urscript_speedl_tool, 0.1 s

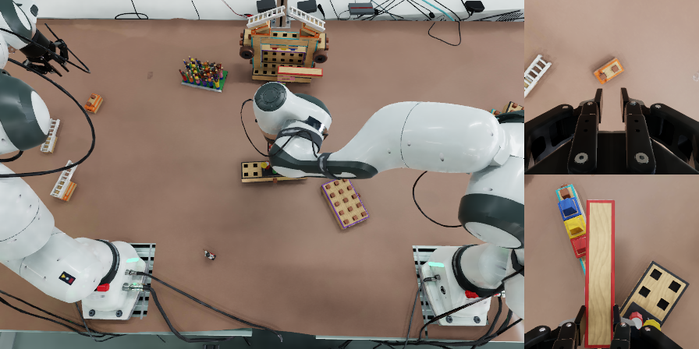R 50 924 420, 11 98 15, 59 5 -80, 31. L -643 834 639, 0 100 8, 77 -5 63, 23. Camera 1044, -1 95 33, 100 1 0

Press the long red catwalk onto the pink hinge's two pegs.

speedl(in_tool([-0.013, 0.006, -0.009, -0.12, 0.10, -0.03]), a=5) # right
rq_move(255) # right
speedl(in_tool([0.000, 0.000, 0.000, 0.00, 0.00, 0.00]), a=5) # left
rq_move(190) # left
